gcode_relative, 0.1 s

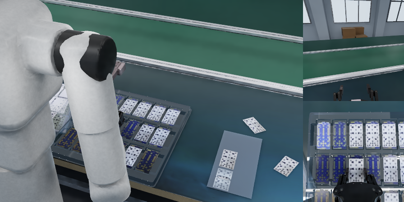R 331 -98 39, 44 0 -90, -1 -100 -1, 43. L 565 237 174, 95 -13 -30, -13 -99 1, 71. Camera -499 -550 830, 74 28 -60, 36 -93 0

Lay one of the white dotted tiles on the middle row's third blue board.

T1 G91 G1 X0.3 Y0.4 Z-2.4 A0.0 B0.0 C0.0 S38.5
